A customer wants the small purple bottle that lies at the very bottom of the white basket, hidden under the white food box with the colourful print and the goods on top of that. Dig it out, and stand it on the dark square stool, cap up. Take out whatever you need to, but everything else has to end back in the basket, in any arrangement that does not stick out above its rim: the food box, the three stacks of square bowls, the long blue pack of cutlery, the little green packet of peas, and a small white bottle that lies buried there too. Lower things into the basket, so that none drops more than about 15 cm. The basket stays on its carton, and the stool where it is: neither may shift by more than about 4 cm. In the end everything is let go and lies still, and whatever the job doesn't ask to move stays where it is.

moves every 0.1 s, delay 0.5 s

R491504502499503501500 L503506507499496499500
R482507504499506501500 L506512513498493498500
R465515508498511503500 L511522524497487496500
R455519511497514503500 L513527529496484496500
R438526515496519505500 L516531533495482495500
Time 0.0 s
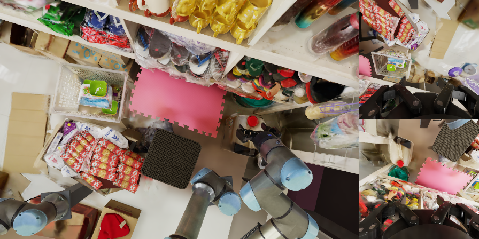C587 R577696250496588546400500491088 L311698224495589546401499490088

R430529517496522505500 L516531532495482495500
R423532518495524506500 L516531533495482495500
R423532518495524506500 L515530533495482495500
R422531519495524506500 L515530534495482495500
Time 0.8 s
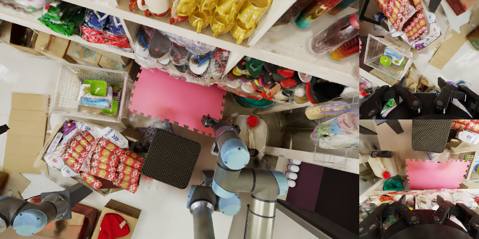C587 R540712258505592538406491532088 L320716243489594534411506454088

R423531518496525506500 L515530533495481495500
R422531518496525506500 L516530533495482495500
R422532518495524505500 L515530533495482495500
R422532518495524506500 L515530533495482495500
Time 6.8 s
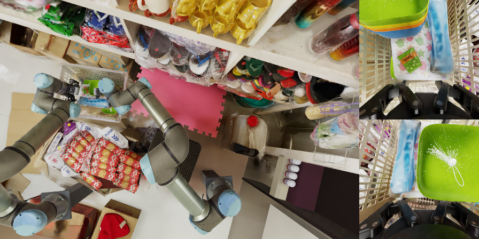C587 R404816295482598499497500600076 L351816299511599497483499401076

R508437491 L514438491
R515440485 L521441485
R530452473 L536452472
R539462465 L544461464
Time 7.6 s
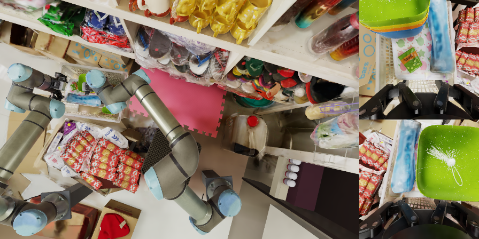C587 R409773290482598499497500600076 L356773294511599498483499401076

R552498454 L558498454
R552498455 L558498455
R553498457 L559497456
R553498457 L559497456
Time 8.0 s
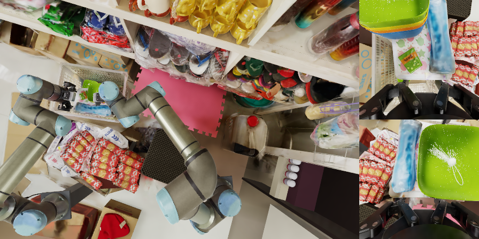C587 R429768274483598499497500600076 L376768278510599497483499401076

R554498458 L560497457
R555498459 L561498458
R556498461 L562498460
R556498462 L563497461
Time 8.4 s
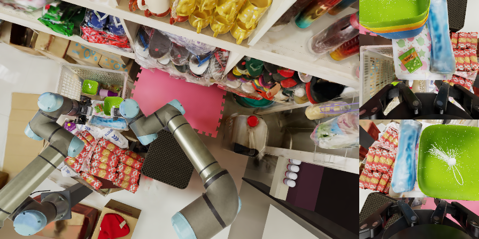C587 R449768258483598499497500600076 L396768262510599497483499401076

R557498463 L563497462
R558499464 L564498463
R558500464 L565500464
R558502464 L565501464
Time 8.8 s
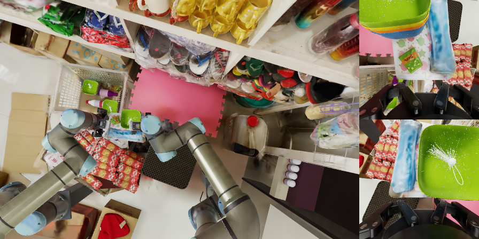C587 R471768243483598499497500600076 L418768247510599497483499401076

R555513466 L562512466
R553523468 L559521467
R539539476 L546538475
R529548483 L535546481
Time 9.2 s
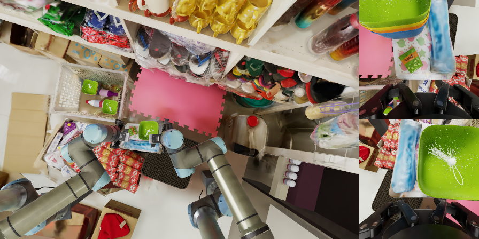C587 R493767230482598500497500600076 L440768234510599498483499401076

R512557492 L519556490
R505560495 L512558494
R498560499 L505559498
R498558499 L505556498
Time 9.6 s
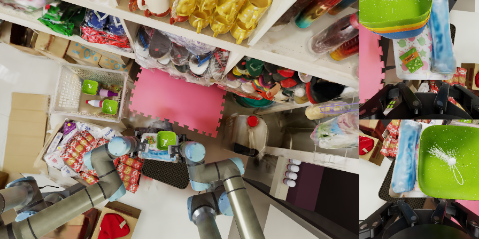C587 R514775219482598500497500600076 L460776223510599498483499401076

R498546499 L505544498
R498535499 L505533498
R498523499 L505521498
R497518500 L504516498
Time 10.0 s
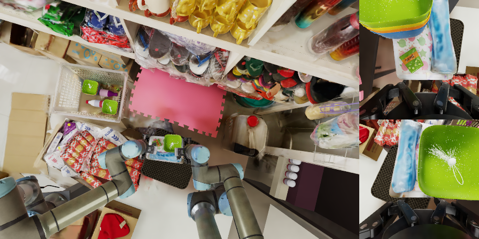C587 R517797217483598500497500600076 L464798221510599498483499401076

R497509500 L504507498
R497503500 L504501498
R501499499 L501498499501500501500
R504500499 L498498499501500504500
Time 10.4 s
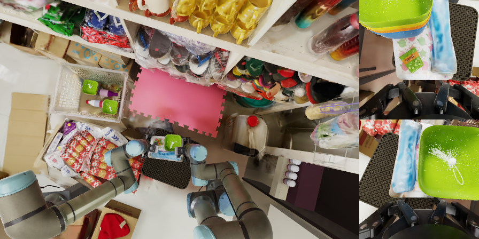C587 R518811216483598500497500600076 L464812221510599498483499401076

R510500499500500495500 L492498500502500509500
R514500499500500490500 L487498501502500512500
R510500499500500491500 L491498500502500508500
R504500500500500496500 L497498500
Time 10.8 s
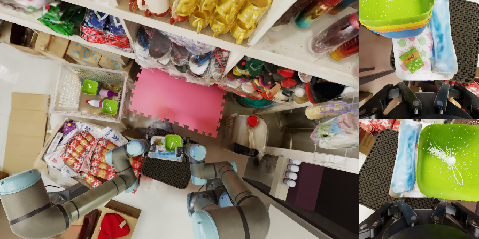C587 R517814216482598499497500600076 L464814221510599498483500401076

L501498499
hold
hold
hold
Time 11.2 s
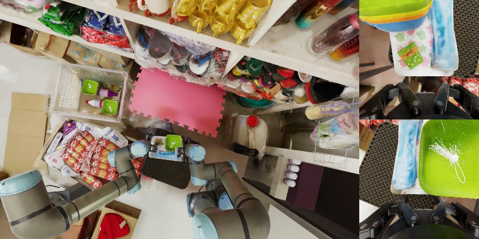C587 R521813216490600500497500600076 L460814221498600500483500401076

hold
hold
hold
hold
L496492501500502500500
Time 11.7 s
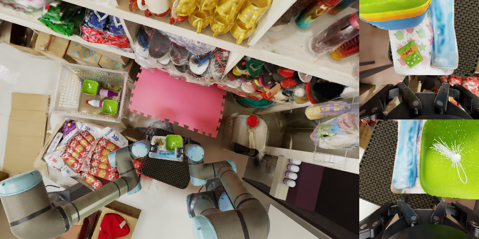C587 R521813216491600500497500600076 L461814221498600500483500401076

L492483501500504500500
L485466503499508500500
L480456504499510501500
L473443507499514501500
L469437509500516501500
L467439520500520500500
L467447528499522500500
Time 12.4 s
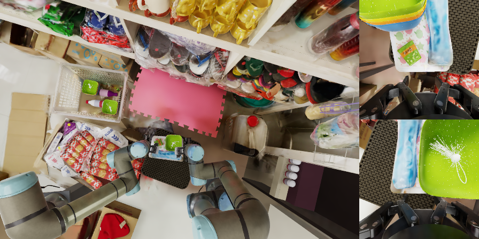C587 R521814216491600500497500600076 L458808221498600500479500402076

L473464533498530500495
L478476531497536501495
L482487533497541501492
L482490536497541501500
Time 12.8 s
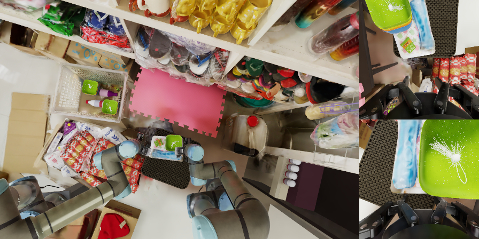C587 R521814216491600500497500600076 L448786224497600500460499408076

L482495540497541500493
L482497542497541500500
L482498544497541501492
L482498544497541501500
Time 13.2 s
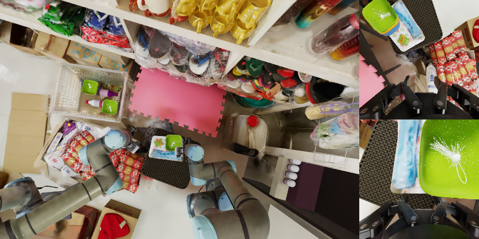C587 R521814216491600500497500600076 L438775235496600499426496433071

L481499545497541501492
L481500545497541501500
L481499545496540500493
L482499544496540499500
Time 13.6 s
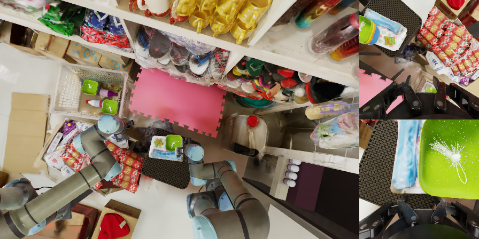C587 R521814216491600500497500600076 L432773250494600497402494480064

L481499544495540499493
L482500544495541499500
L481499545495541499493
L481500544495541498500
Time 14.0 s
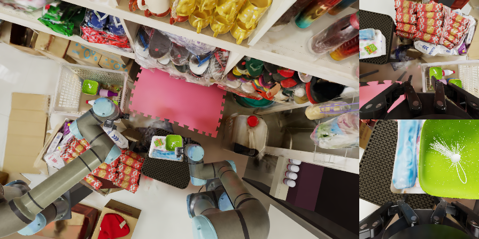C587 R521814216491600500497500600076 L425772266492600497406493532055

L482502542495540498494
L483506539495540498500
L484511534495540499493
L484515531495541499500
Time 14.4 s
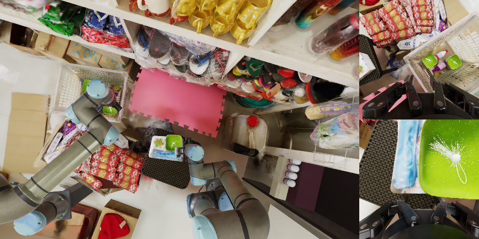C587 R521814216491600500497500600076 L418771282492600495434498575048

L484527528496532499495
L484536527497523499500
L486552519498510500500
L488561512499504500500
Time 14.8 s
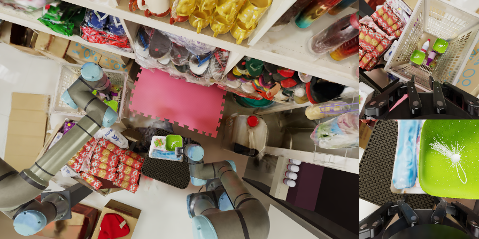C587 R521814216491600500497500600076 L412772296491599494480505598042

L490569502
L491569498
L493564496
L493559497
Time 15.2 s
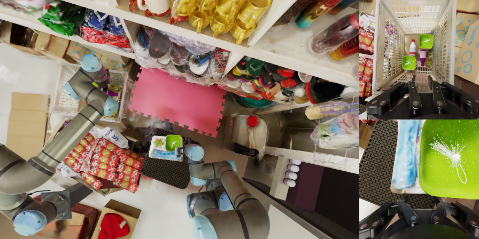C587 R521814216491600500497500600076 L406784306490599493513509599037

L495544498
L496533498
L497516499
L497508499
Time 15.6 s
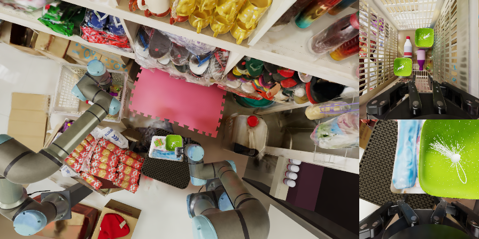C587 R521814216491600500497500600076 L403808306490599492512509599037

L498502500
L499502500
hold
hold
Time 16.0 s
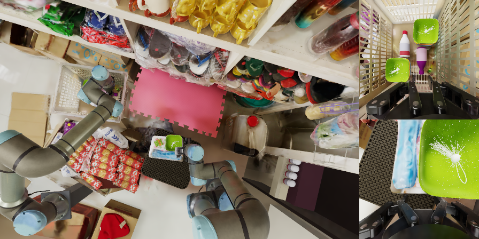C587 R521814216491600500497500600076 L402821305490599492512509599037

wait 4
L501508500
L502517499
L504530498
L505538497
L504539497
L502535497
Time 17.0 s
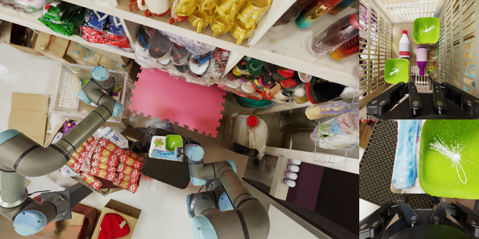C587 R521814216491600500497500600076 L402822305490599492513509599037

L501527498
L500523497
L500513498
L500506498
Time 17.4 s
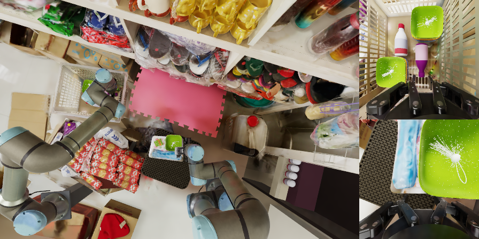C587 R521814216491600500497500600076 L403834304490599492513509599037

L500501499500500500464
L501500499500500500464
L501500499500500500465
L501500499500500500477
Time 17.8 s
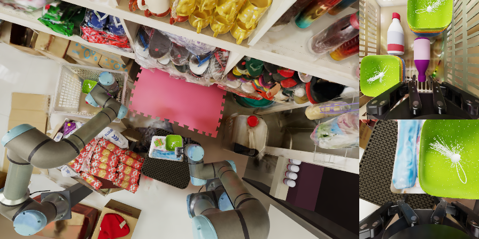C587 R521814216491600500497500600076 L403842304490599492513509599037

L501500499500500500477
L500500500500499500477
hold
hold
